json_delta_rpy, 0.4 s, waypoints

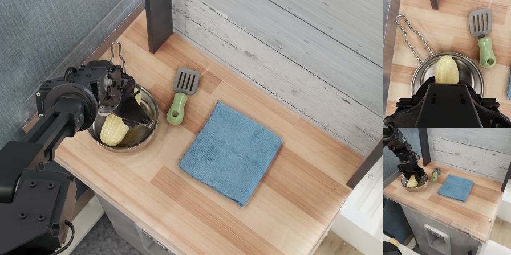R 285 153 31, 23 4 -97, 19 -98 0, 30. Camera 82 -121 766, 31 24 -92, 61 -79 0

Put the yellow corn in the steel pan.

{"arm": {"position": {"x": 0.4, "y": 0.6, "z": 7.3}, "rotation": {"roll": 0.1, "pitch": -0.2, "yaw": -0.3}, "grip": 0.76}}
